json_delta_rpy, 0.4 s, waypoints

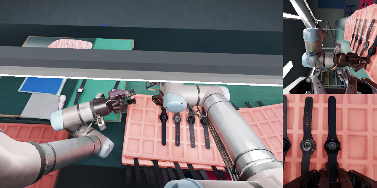R 542 -157 127, 0 0 -100, 3 100 0, 18. L 483 -9 309, 40 -92 0, 0 0 -100, 60. Camera 118 -58 899, 54 3 -84, 5 -100 0

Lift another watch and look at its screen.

{"right": {"position": {"x": 0.8, "y": -0.1, "z": -2.8}, "rotation": {"roll": 0.0, "pitch": 0.1, "yaw": -0.2}, "grip": 0.33}, "left": {"grip": 0.69}}
